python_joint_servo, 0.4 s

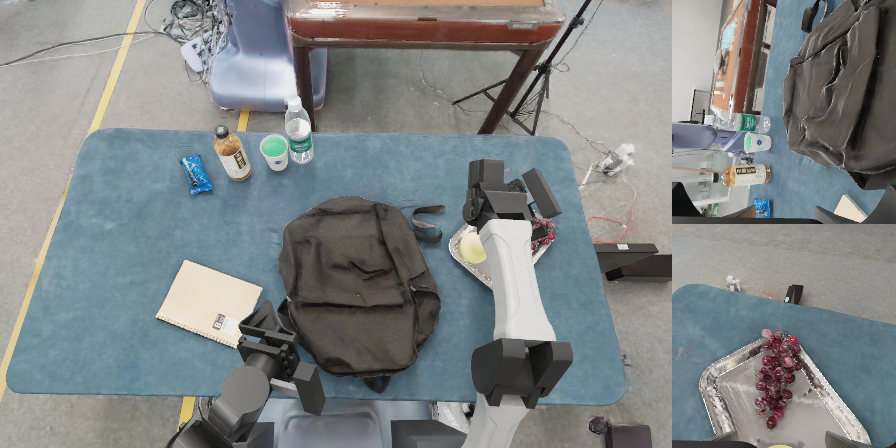R joints -4 134 129 -65 50 63, 498 -394 137, 16 -78 -60, -98 -21 2, 74. L joints -37 58 46 -17 -13 64, 303 110 221, 81 -35 -47, -54 -13 -83, 50. Camera 206 -7 878, 38 -1 -92, -2 -100 0
right.servo_j([-0.070, 2.339, 2.256, -1.131, 0.881, 1.104])
right.gripper.move(0.074)
left.servo_j([-0.654, 1.019, 0.809, -0.300, -0.221, 1.111])
left.gripper.move(0.050)

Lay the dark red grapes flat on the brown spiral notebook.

right.servo_j([-0.067, 2.345, 2.247, -1.127, 0.884, 1.106])
left.servo_j([-0.439, 0.982, 0.873, -0.443, -0.104, 1.089])
